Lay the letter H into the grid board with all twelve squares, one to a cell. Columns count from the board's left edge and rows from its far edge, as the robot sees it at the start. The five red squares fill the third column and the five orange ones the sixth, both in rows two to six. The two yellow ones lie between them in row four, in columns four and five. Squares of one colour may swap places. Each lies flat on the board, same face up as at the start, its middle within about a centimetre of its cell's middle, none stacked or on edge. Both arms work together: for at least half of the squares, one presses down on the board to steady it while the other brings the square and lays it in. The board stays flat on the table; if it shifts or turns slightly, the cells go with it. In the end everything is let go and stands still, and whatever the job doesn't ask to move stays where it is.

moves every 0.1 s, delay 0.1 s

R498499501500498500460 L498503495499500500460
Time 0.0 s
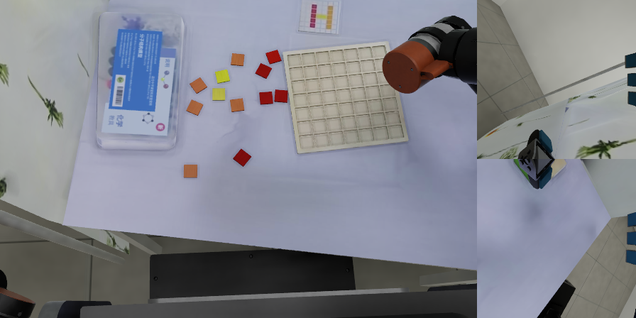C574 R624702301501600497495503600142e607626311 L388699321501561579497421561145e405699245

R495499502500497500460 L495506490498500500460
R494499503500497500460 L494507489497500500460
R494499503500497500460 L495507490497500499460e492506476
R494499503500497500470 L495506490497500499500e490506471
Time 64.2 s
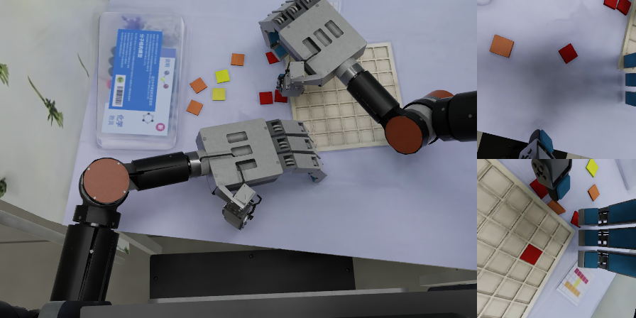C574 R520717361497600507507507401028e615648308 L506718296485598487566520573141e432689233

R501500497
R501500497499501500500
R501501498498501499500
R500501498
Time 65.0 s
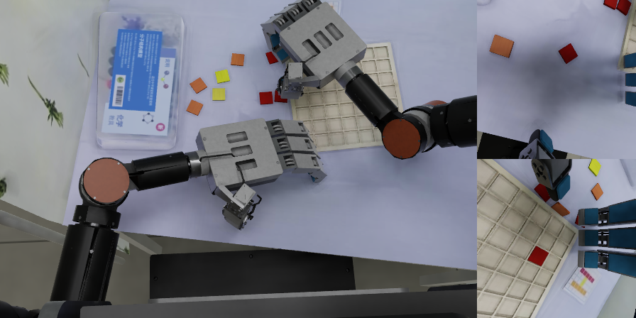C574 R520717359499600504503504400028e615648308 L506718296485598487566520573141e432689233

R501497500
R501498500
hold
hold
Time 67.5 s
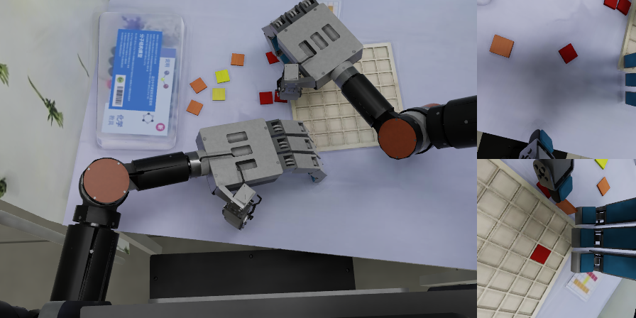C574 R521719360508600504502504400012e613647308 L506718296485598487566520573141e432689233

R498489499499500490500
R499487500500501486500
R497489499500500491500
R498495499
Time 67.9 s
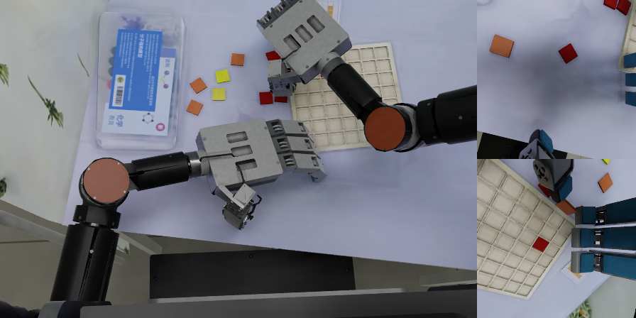C574 R521713359527596504502503400011e608639309 L506718296485598487566520573141e432689233

hold
hold
hold
Re499498500
R501501498500499500500e499494501
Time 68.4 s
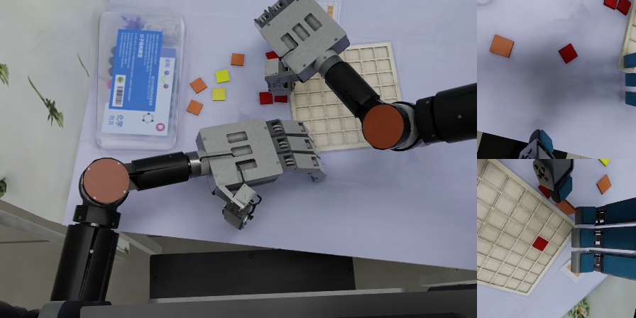C574 R521713359527596504502503400011e607638310 L506718296485598487566520573141e432689233

R504502496501498500500e499488501
R509504495502497500500e498483502
R515506496501496500500e499479501
R522507498501497499500e499476501
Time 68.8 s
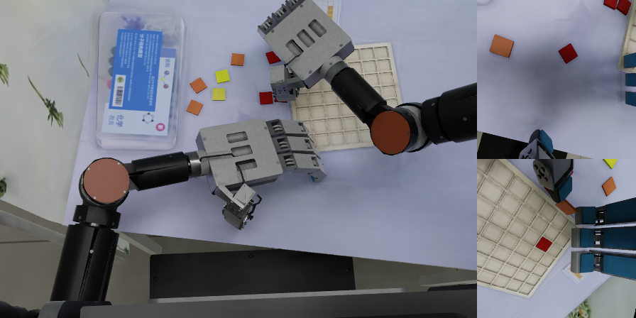C574 R524715357526597506507504400011e606631310 L506718296485598487566520573141e432689233

R531506501502498498500e498474500
R539507504501498498500e500473499
R545504509e501474498
R550502511501500497500e501475497
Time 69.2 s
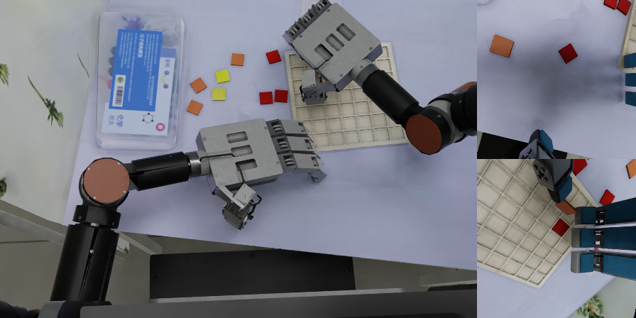C574 R539718358526596507509504400011e606620310 L506718296485598487566520573141e432689233

R550498513501501496500e502477497
R548495514500501497500e503480497
R543493513500502498500e502483497
R534493511501502498500e501488497
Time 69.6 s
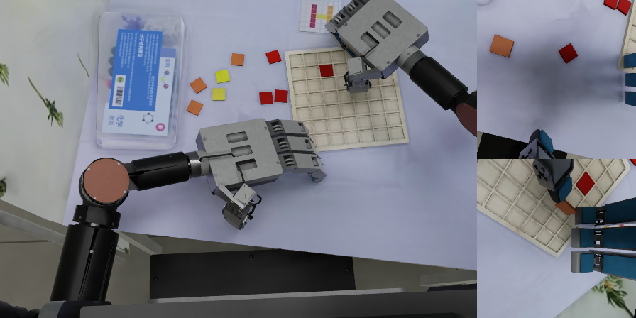C574 R557717363529595506508504400011e607613309 L506718296485598487566520573141e432689233

R520496506e501493498
R508498503e501497499
R502499501
hold
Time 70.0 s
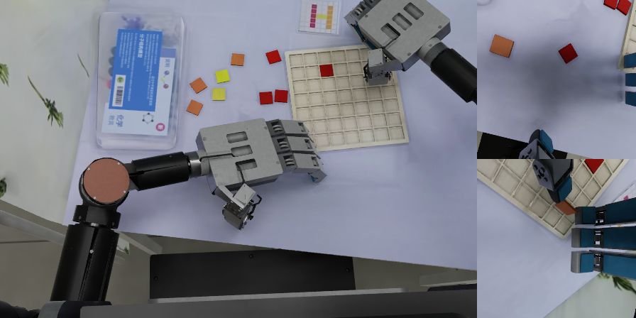C574 R564715366530595506507505400011e607610308 L506718296485598487566520573141e432689233

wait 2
R501506501
R501512501
R500514500
R500514499
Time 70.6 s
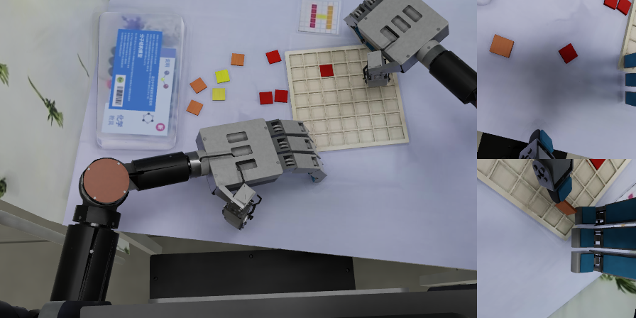C574 R564719366530595506506505400011e607613308 L506718296485598487566520573141e432689233

R500509499
R500504500
R500503500
R500502500
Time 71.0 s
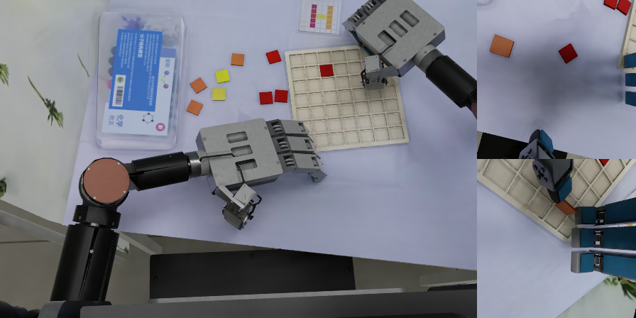C574 R564722366530595506506505400011e607616309 L506718296485598487566520573141e432689233

hold
R500501500500501500522
R500500500500501500522
R500499499500500500510
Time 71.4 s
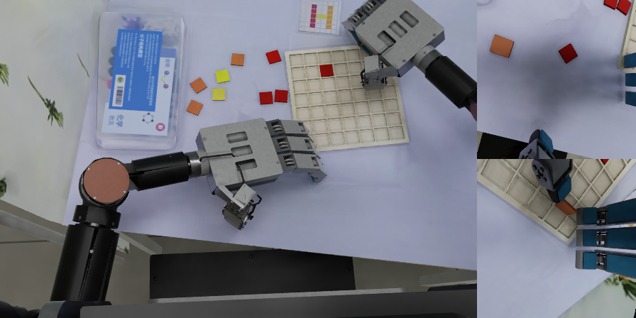C574 R564722366530595506506505400024e607616309 L506718296485598487566520573141e432689233

R500498500
R500497500
R500496500
R501497506502497501488
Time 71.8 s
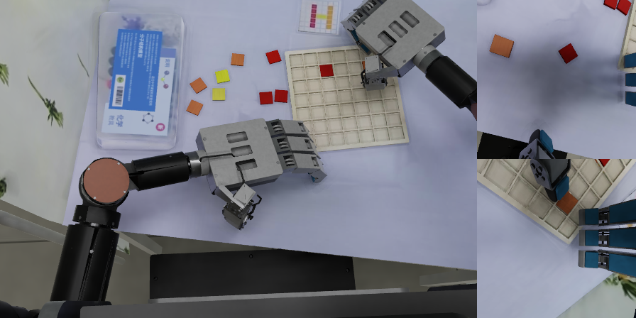C574 R564721366530595506506505400029e607616309 L506718296485598487566520573141e432689233

R501499510505494502488
R502501511506494502500
R501501511505494502500
R501504507503497501500
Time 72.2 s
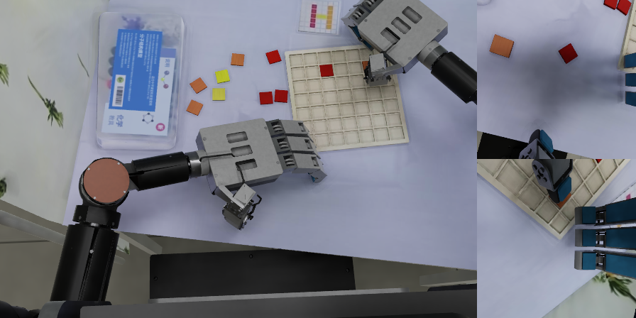C574 R564720370526595515514512402017e609619309 L506718296485598487566520573141e432689233

R501508503
R502505501
R503502501
R503501501
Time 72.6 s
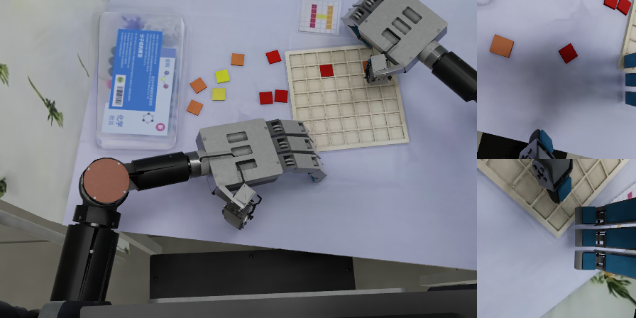C574 R565722372525595517516514402017e610622309 L506718296485598487566520573141e432689233

R503501500
R502498500
R501496500
R498492499
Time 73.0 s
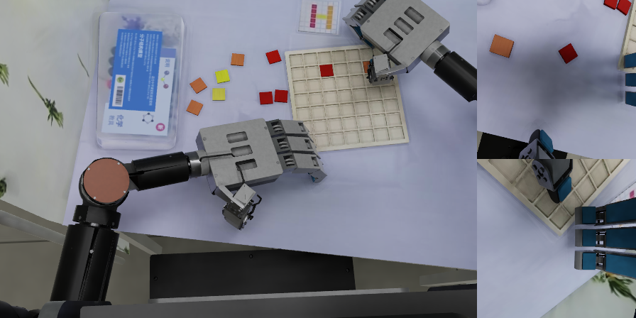C574 R565722371525595517516513402017e610622309 L506718296485598487566520573141e432689233

R495489497
R493488496
R493488496
R493488497
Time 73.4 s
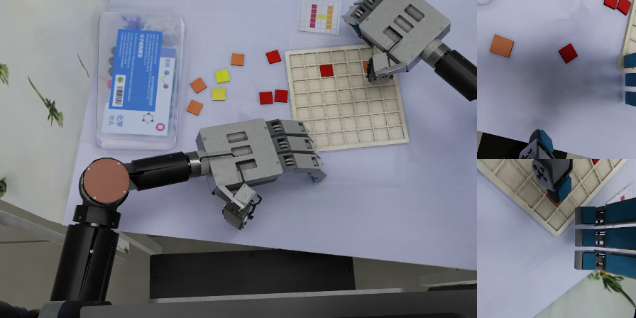C574 R563717369526595517516513402017e609618309 L506718296485598487566520573141e432689233

R495492498
R498497499
hold
hold
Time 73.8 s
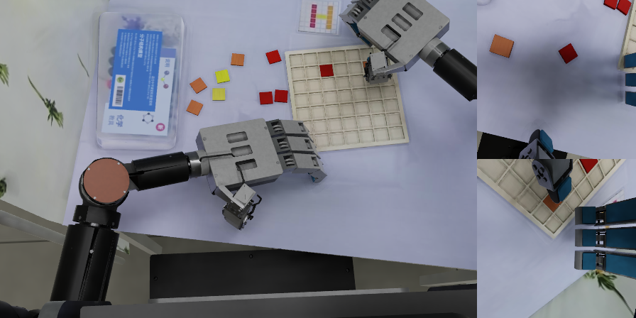C574 R562715369525595517516513402017e608615309 L506718296485598487566520573141e432689233

hold
R493499500500501501500e500502501
R475498498500502505500e501507502
R460496498500504508500e502514503
R456493499500506509500e503516503
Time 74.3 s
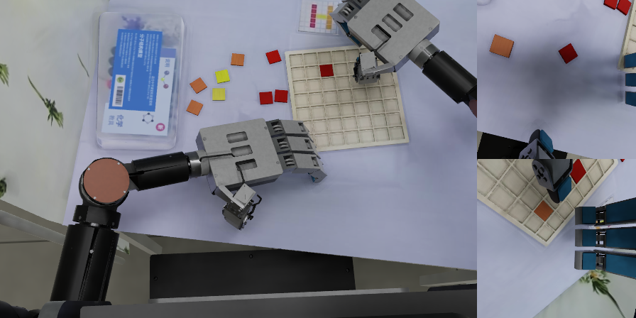C574 R552714368520596517512515402017e609618309 L506718296485598487566520573141e432689233

R463491501499506509500e503515503
R479494501499504505500e502510502
R492497501e501504501
hold
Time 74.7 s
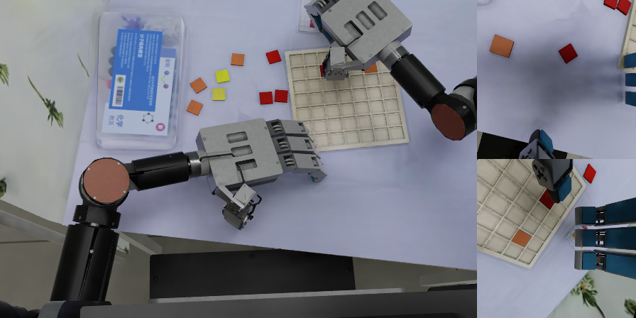C574 R542711368514598516505515401017e610622310 L506718296485598487566520573141e432689233

hold
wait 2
R495502497500500501500e500505500
R479507488499498503500e499516500
R463511479499497505500e498529500
